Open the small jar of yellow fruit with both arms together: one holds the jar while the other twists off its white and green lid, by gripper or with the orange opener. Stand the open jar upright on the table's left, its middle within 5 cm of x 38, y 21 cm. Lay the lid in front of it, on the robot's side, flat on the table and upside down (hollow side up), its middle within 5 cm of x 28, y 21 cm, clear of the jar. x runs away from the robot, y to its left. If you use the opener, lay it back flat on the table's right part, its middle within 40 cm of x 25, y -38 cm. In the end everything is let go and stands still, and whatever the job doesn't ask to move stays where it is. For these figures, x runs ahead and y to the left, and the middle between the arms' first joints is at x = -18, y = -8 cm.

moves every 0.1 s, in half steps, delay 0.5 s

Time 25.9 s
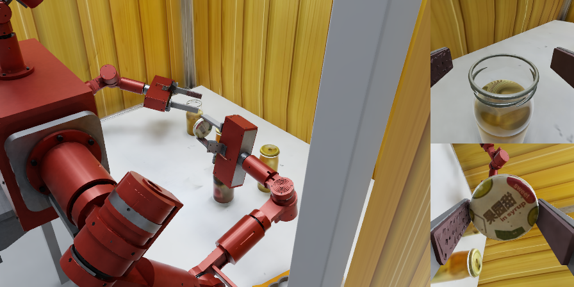C535 R491645482442499581520403513057e492670375 L487673563597524491491499400094e359671533

R500478500e516498495 L500482500
R500482500 L500482500
R500490500 L500490500
hold
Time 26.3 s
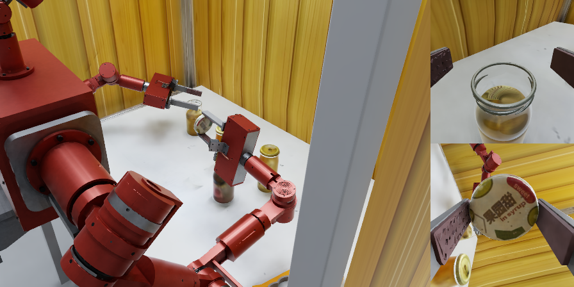C535 R491643483440492580522403507057e492669377 L487670563597524491491499400094e359671533

hold
hold
L510494467497510500500e510498503
L532478381491536498500e538496499
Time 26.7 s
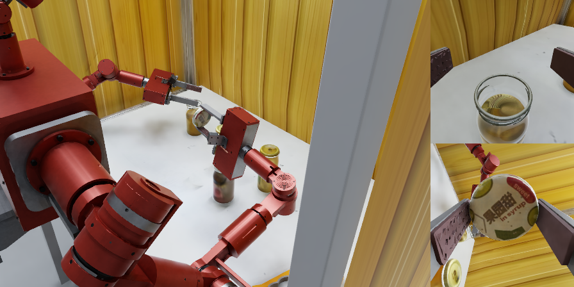C535 R490638483439492579522403506057e494668377 L487667563597524491490499400094e359670534

L541450286488564493500e568494493
L524418230488582486500e584488488
L488400228492586481500e588482486
L459404276496576479500e577480488
L460436364498550486500e549486492
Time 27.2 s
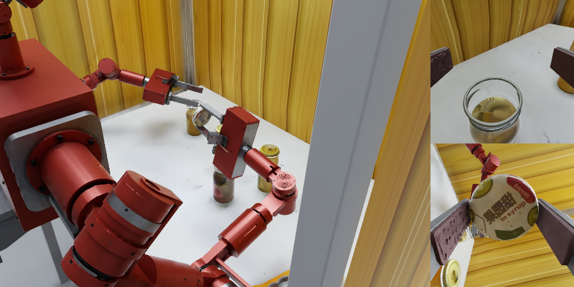C535 R490638483439492579522403506057e494668377 L488665556596524483483498402094e362669534

L483474452499518494500e520494497
L498496493
hold
hold
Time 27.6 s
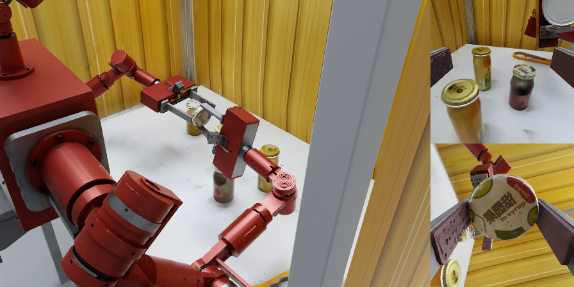C535 R490638483439492579522403506057e494668377 L490648502571512430430497429094e378667533

hold
L505500494500500500491
L508504486500500500491
L509506484
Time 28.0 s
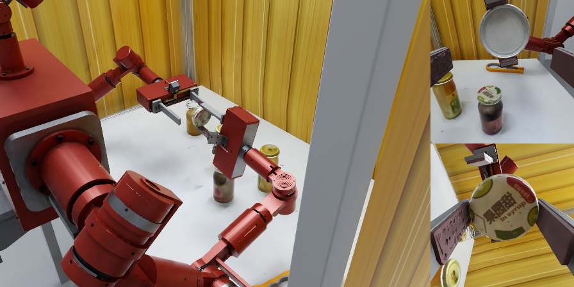C535 R490638483439492579522403506057e494668377 L486642490560508420420500440094e383665532

L510504483
L506504489
L504504491
L507504488
L507502488
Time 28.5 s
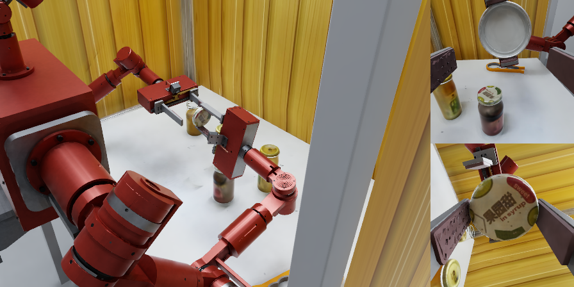C535 R490638483439492579522403506057e494668377 L487642488560509420420501440086e384665531

L507492488
L510484487
L510482487
L508482489
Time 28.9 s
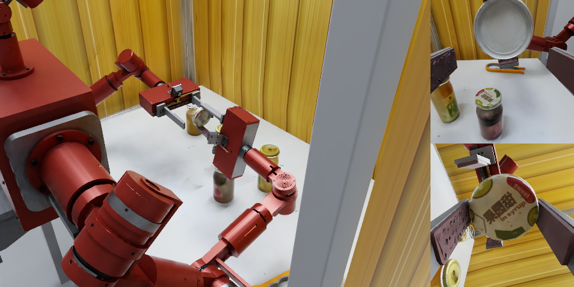C535 R490638483439492579522403506057e494668377 L489643486560509420420501440086e385666529

L507484490
L506486492
L504492495
L502496497
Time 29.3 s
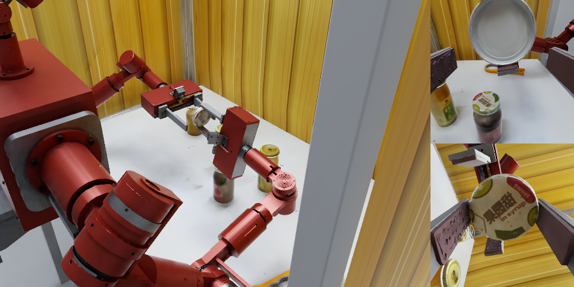C535 R490638483439492579522403506057e494668377 L491643483560509420420500440086e387666528

L501498498500500500460
L501498498500500500460
L500498500500500500460
L500500500500500500460
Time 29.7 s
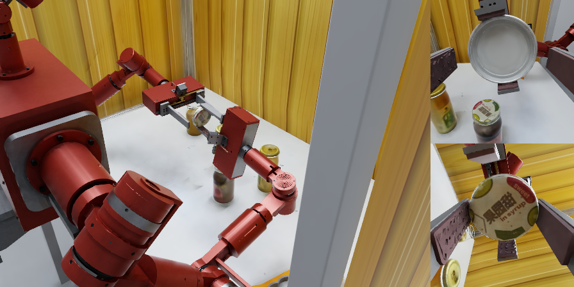C535 R490638483439492579522403506057e494668377 L492639481560509420420500440086e389665528

L500500500500500500460
L500500500500500500460
hold
hold
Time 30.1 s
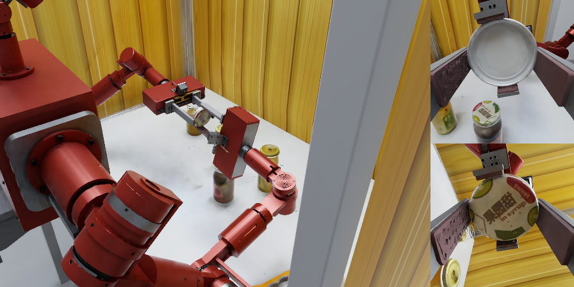C535 R490638483440492579522403506057e494668377 L492639481560509420420500440057e389665528

hold
hold
R500500500500500500528
R500500500500500500528
R500500500500500500520
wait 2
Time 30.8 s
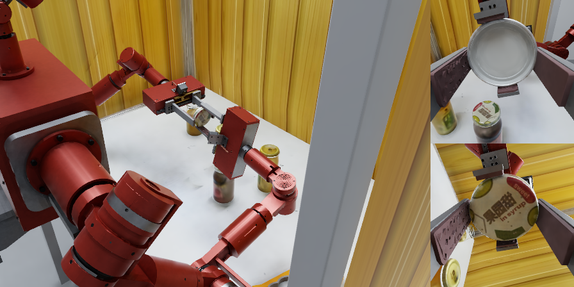C535 R490638483440492579522403506057e494668377 L492639481560509420420500440057e389665528

hold
hold
R506502492
R511502486
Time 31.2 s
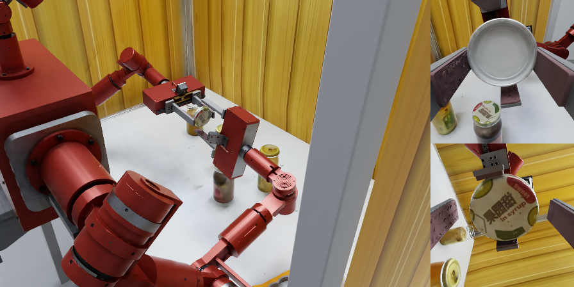C535 R490638483440492579522403506084e494668377 L492639481560509420420500440057e389665528

R511502486
R510502487
R511500488
R509500492
R507492490
R508480489
R510478487
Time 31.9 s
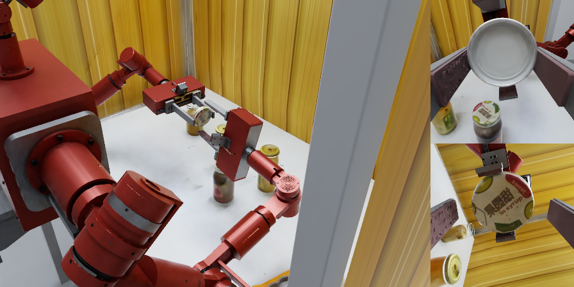C535 R493638481440492579521402506084e495668376 L492639481560509420420500440057e389665528

R510478487
R506484492
R502494497
hold
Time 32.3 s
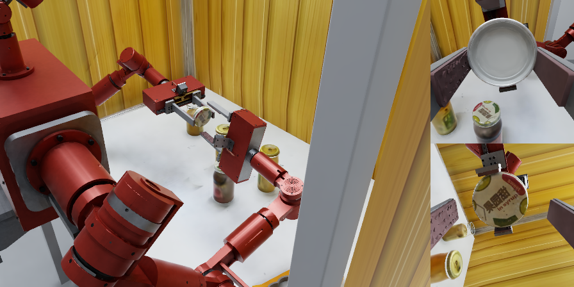C535 R494637479440492579522403506084e496668375 L492639481560509420420500440057e389665528

hold
hold
L497520498506502505490e502496507
L485572494527510518490e507482528
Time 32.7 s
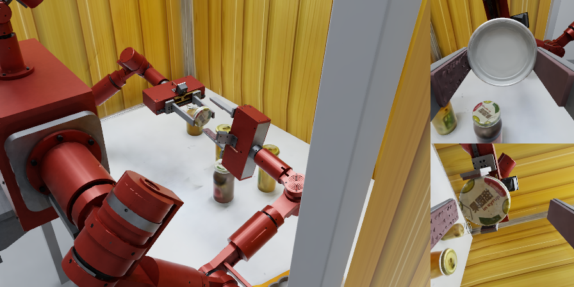C535 R496633477440492579522403506084e498668374 L492639481560509420420500440057e389664528

L468636506554518535490e514462551
L447682550574518551490e518446569
L423698615588512559490e515434576
L407678683596502562490e512424577
L398628729595492559490e509422572
L401570734587486551490e503428560
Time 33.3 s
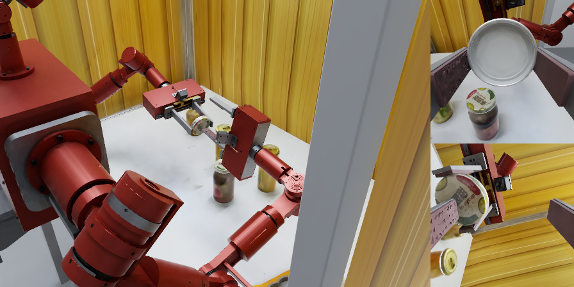C535 R496633477440492579522403506084e498668374 L490650479554526420417501445057e390661532

L418524699570484537490e500442543
L450500623542490521490e498464526
L482498544514496508490e500486510
L497500508
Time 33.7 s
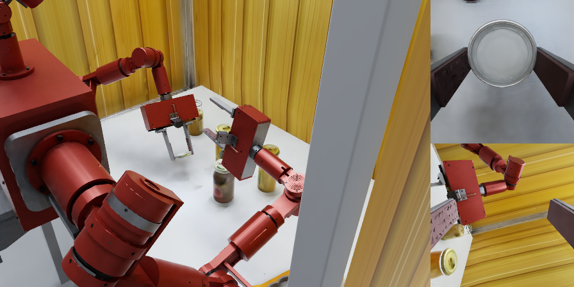C535 R496633477440492579522403506084e498668374 L472689508522588457414496449057e394648547

hold
hold
hold
L500510500
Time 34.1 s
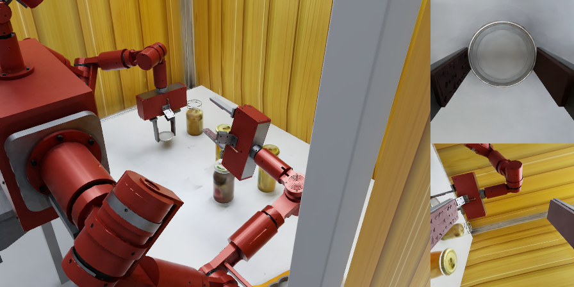C535 R496633477440492579522403506084e498668374 L457695543500600500420500440057e394637555

L500518500
L500522500
L500522500e496526485
L500518500e498526483
L498514499
L500510500
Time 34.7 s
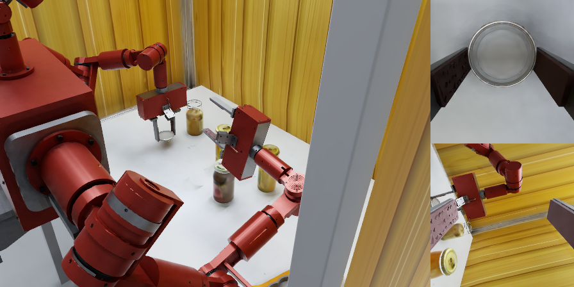C535 R496633477440492579522403506084e498668374 L457696544500600500420500440057e394637555

L500508500
L500506500
L500504500
L500502500500500500524e499512492
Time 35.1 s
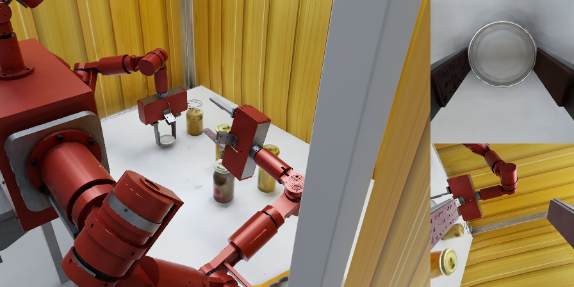C535 R496633477440492579522403506084e498668374 L457700544500600500420500440057e394641553

L500502500500500500524e499512492
L498502499500500500516
hold
hold
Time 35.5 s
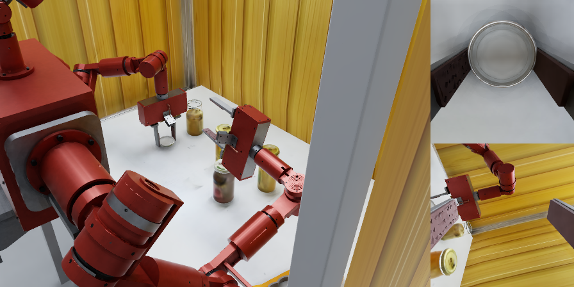C535 R496633477440492579522403506084e498668374 L457702544500600500420500439057e393641553

hold
L500488500
L500476500
L500472500
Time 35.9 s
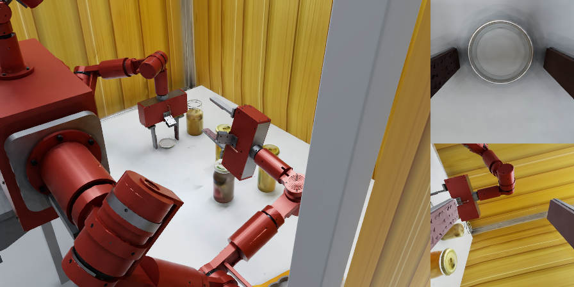C535 R496633477440492579522403506084e498668374 L457702544500600500420500440080e394643552

L500472500
L500478500
L502478501
L502474501
L500472500
L500472500
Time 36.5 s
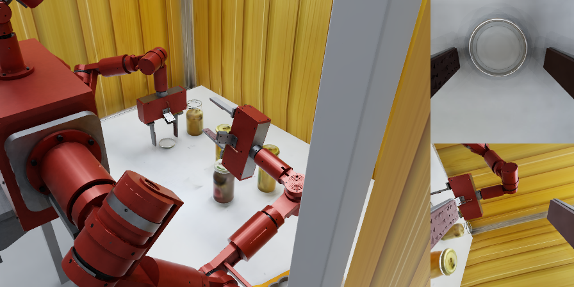C535 R496633477440492579522403506084e498668374 L457698544499600500420500440080e394641552

L500478500
L500490500
hold
hold
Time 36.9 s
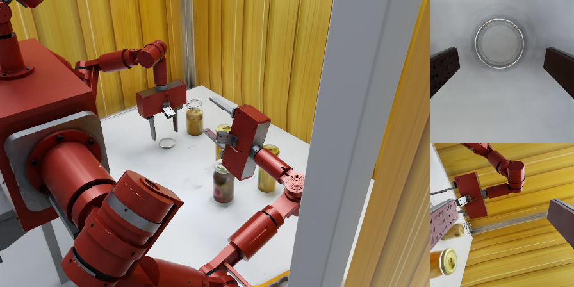C535 R496633477440492579522403506084e498668374 L457693544499600500420500440080e395639553

hold
hold
hold
hold
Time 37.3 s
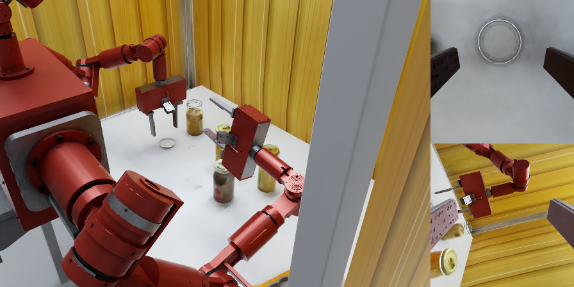C535 R496633477440492579522403506084e498668374 L457689544499600500420500440080e396637554

hold
hold
hold
hold
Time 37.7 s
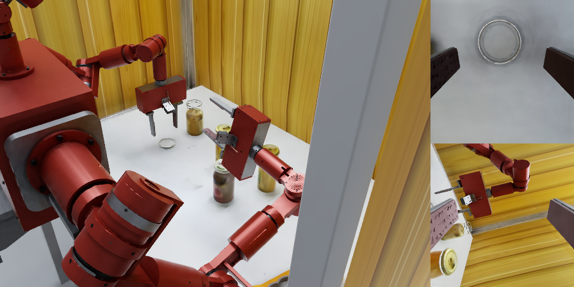C535 R496633477440492579522403506084e498668374 L457689544499600500420500440080e396637554

hold
hold
hold
hold
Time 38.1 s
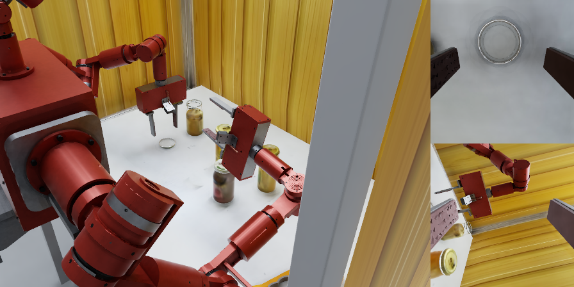C535 R496633477440492579522403506084e498668374 L457689544499600500420500440080e396637554

done
